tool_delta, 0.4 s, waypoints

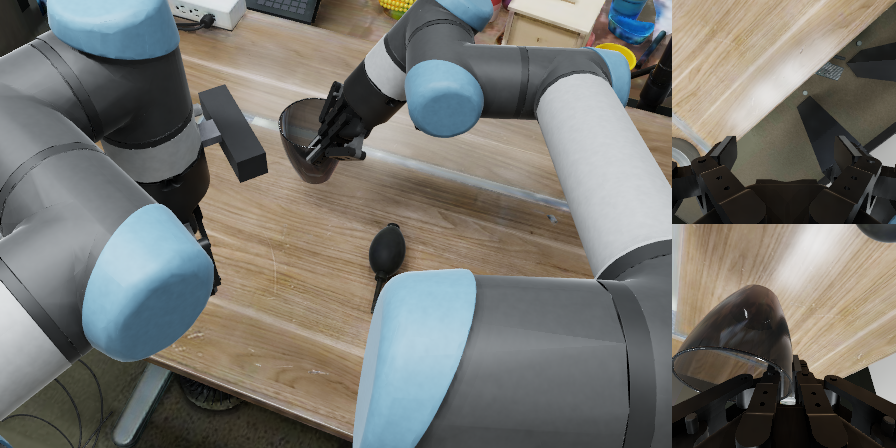R -24 702 624, -57 82 -4, 16 6 -99, 6. L -145 565 365, 0 100 -2, 45 -2 -89, 85. Camera 870, 0 81 58, 100 0 0

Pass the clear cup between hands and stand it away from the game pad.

R499498500500500500494 L519492499497503502500
